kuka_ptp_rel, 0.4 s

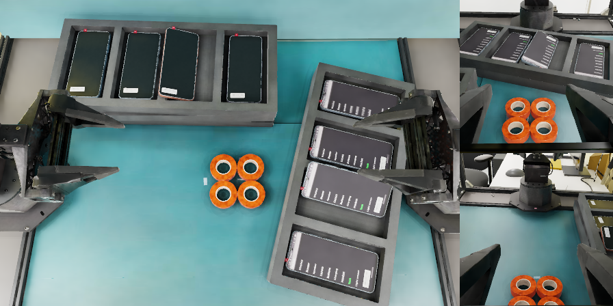R joints 1 -54 69 0 -12 -3, 0 -179 282, 1 100 -5, 100 0 7, 61. L joints 1 -53 67 1 -7 -1, 3 175 275, 2 -99 -13, -100 -2 1, 60. Camera -136 5 694, 29 1 -96, 0 -100 -1

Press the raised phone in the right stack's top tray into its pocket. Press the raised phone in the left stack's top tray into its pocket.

R: PTP_REL {A1 -5.61, A2 5.95, A3 -4.63, A4 -0.70, A5 13.62, A6 -3.16}
R: GRIP(51.3)
L: PTP_REL {A1 6.56, A2 9.10, A3 -9.38, A4 -1.60, A5 13.47, A6 8.54}
L: GRIP(50.7)
